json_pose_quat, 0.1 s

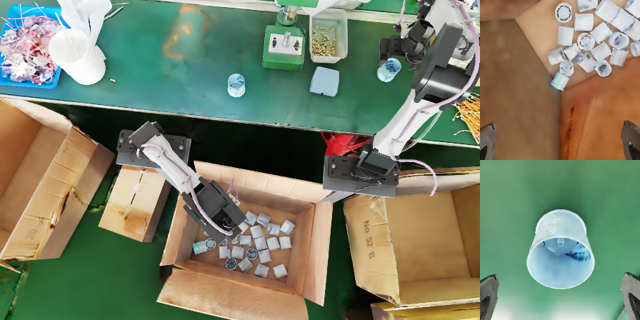R 329 -380 794, -3 1 -100, 0 -100 -1, 90. L -165 110 456, 1 2 -100, -57 -82 -2, 88. Camera -252 17 1702, 24 3 -97, 13 -99 0
{"right": {"position": [0.329, -0.380, 0.794], "rotation": [0.006, -1.000, -0.002, 0.015], "gripper": 0.090}, "left": {"position": [-0.165, 0.110, 0.456], "rotation": [0.009, -0.953, 0.301, -0.003], "gripper": 0.088}}

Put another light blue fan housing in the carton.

{"right": {"position": [0.338, -0.381, 0.768], "rotation": [0.002, -1.000, -0.002, 0.004]}, "left": {"position": [-0.164, 0.105, 0.500], "rotation": [0.000, -0.957, 0.289, -0.002], "gripper": 0.089}}
